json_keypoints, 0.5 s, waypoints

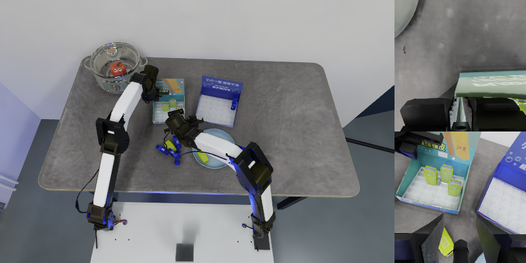R 418 18 106, 77 8 -64, 23 -96 16, 44. L 561 172 59, 34 0 -94, 3 -100 1, 2. Camera -106 -33 981, 47 -1 -88, 2 -100 2
{"right": {"points": [325.6, 8.7, 181.8, 410.3, 49.1, 100.5, 425.1, -12.4, 110.6]}, "left": {"points": [520.4, 171.8, 171.6, 561.5, 161.4, 58.8, 560.8, 183.2, 58.7]}}

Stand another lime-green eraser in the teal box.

{"right": {"points": [331.3, -45.5, 203.0, 311.2, -23.4, 82.9, 344.1, -74.3, 83.3]}, "left": {"points": [520.4, 172.0, 171.7, 561.5, 162.2, 58.9, 560.8, 182.4, 58.7]}}
